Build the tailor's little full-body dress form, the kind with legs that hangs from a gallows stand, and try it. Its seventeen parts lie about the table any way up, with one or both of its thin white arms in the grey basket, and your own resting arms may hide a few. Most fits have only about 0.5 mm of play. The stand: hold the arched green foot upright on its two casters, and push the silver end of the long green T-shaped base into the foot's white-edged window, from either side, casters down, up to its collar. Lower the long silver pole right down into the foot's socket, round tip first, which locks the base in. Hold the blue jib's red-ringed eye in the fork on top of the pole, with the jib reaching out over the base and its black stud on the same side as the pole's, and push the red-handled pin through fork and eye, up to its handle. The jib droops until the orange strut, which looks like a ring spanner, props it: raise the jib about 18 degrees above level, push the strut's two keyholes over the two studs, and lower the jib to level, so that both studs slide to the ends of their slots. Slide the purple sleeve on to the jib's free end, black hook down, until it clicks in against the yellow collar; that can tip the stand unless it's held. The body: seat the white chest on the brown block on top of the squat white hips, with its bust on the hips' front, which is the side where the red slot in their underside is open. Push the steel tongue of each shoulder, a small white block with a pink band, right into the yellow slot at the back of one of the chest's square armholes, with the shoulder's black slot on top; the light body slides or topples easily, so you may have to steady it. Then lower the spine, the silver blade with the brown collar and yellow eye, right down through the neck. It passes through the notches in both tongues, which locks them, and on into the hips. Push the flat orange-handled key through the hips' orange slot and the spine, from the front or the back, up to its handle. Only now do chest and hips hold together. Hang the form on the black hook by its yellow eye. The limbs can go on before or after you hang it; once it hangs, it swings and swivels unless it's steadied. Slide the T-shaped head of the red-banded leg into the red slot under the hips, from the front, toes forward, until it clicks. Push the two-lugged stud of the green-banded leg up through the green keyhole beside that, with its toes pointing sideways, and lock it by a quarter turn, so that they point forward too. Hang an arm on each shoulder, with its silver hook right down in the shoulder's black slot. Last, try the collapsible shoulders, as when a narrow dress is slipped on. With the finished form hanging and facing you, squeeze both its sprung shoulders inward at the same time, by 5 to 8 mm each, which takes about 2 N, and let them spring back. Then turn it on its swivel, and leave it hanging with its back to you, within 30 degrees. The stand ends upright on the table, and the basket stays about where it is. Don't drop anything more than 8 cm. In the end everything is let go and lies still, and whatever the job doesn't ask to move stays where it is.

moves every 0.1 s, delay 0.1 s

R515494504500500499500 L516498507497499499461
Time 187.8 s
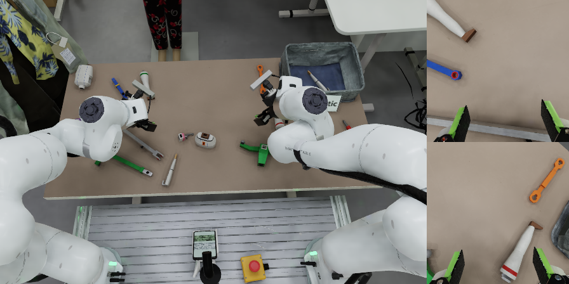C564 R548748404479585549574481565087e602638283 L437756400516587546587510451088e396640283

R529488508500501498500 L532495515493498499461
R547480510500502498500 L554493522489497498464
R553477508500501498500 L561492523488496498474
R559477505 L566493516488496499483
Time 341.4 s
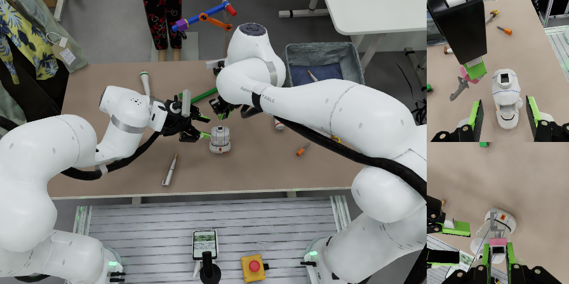C564 R512733388477597490581525554021e593640300 L499739379587550501502500400057e404640290

R525490490511470513490 L497500502
R526490490513469513490
R525492489515470512490
R524494488516471511490
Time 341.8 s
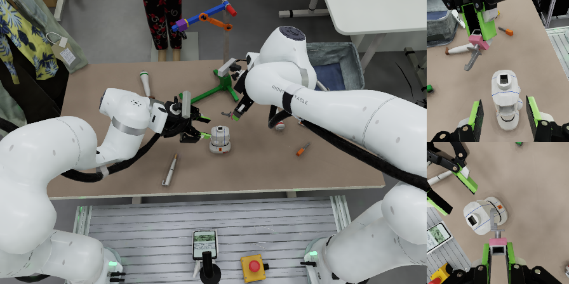C564 R522729385464593492547525585021e603639290 L498739380587550501502499400057e404640289

R522499488517473510490
R521503489517475509490
R514519492514481507490
R509532496510487505490
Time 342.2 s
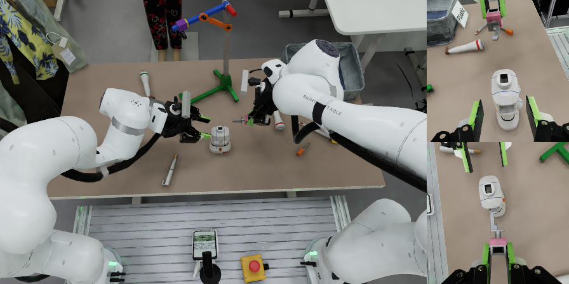C564 R532729381453588497507507600021e614639281 L498739380587550501502499400057e404640289

R502544499505494501490
R499544500
R490525501
R484509502
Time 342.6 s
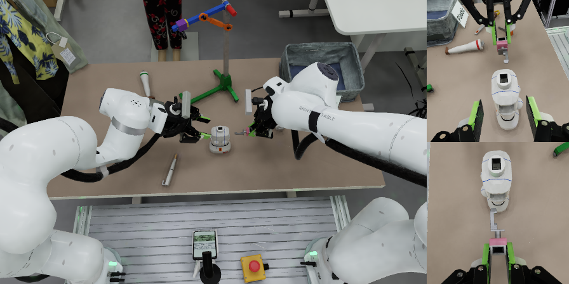C564 R533747380451587499499501600021e614639285 L498739380587550501502499400057e404640289

R488497502
R496500501
R501501502
hold
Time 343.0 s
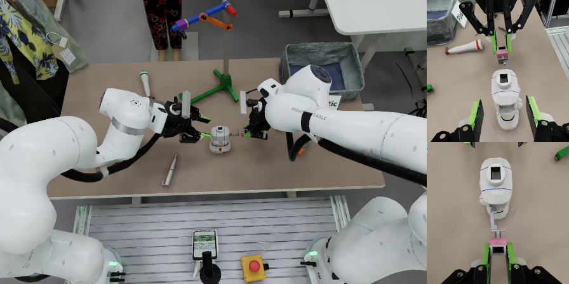C564 R529747380451587499499501600021e612639287 L498739380587550501502499400057e404640289

hold
L507504499
L514508499501500501500
L520511500
L520510501
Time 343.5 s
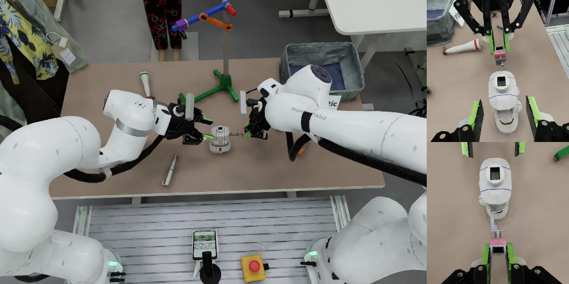C564 R529747380451587499499501600021e612639287 L501741379586551501502500400057e405641291

L517509502
L516509502
L514506501
L511505501
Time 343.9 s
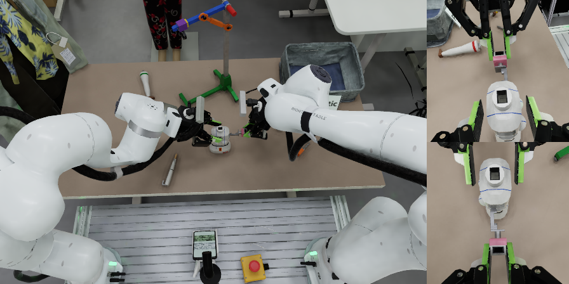C564 R529747381451587499499500600021e612639287 L509746379586551501502500400057e408642296

L505502501
L503501502
L501499502500500500460
L501499501500500500460
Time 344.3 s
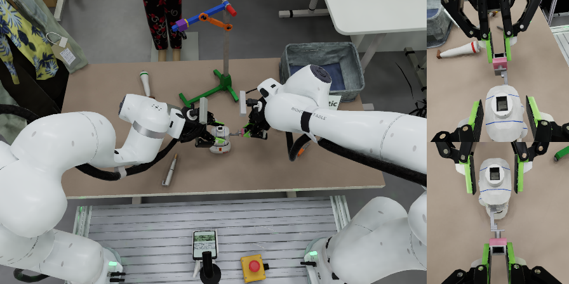C564 R529747381451587499499500600021e612639287 L510746379586551502502500400055e408642298

L501500501500500500460
L501500501499500500460
L501500501499500500460
L501500500500500500460
